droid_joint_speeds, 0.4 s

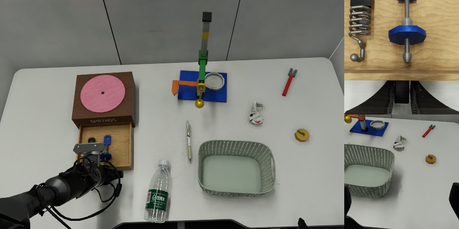R joints 5 -1 -29 1 63 -3, 99 -294 250, 88 8 -47, 10 -99 3, 100. L joints -18 94 -32 37 15 -57, 283 233 31, 36 1 -93, 4 -100 0, 14. Camera 11 6 880, 48 2 -88, -2 -100 -3

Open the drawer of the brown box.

[0.00, 0.00, 0.00, 0.00, 0.00, 0.00, 0.00, 0.00, 0.01, -0.01, 0.06, 0.00, -0.06, 0.56]
